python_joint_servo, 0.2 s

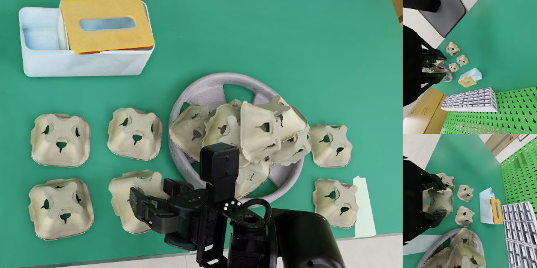R joints 3 -17 23 -129 -65 62 -48, 390 -13 124, 64 35 -69, 28 -93 -22, 61. L joints 8 51 20 -136 163 2 85, 398 272 332, 49 -40 -78, 67 -40 63, 32. Camera 149 203 887, 39 -35 -85, -13 -93 33
right.servo_j([0.057, -0.294, 0.408, -2.258, -1.128, 1.082, -0.837])
right.gripper.move(0.061)
left.servo_j([0.134, 0.888, 0.354, -2.369, 2.837, 0.035, 1.487])
left.gripper.move(0.032)

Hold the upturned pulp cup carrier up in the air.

right.servo_j([0.071, -0.250, 0.243, -2.244, -1.401, 1.014, -0.775])
right.gripper.move(0.047)
left.servo_j([0.164, 0.928, 0.365, -2.375, 2.862, 0.021, 1.437])
left.gripper.move(0.031)
